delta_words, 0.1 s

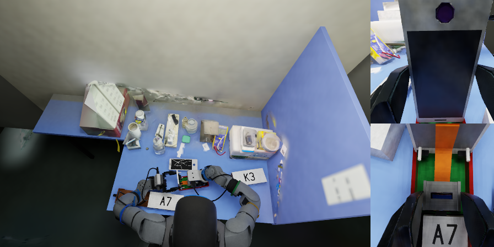R 48 991 220, -60 79 -8, -14 -1 99, 37. L -21 923 211, 98 -11 14, 14 1 -99, 64. Camera 1026, 1 87 50, 100 -2 0

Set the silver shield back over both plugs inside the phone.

R right 1 down 3 away 1 tipaway 0 close 6 L right 0 close 11
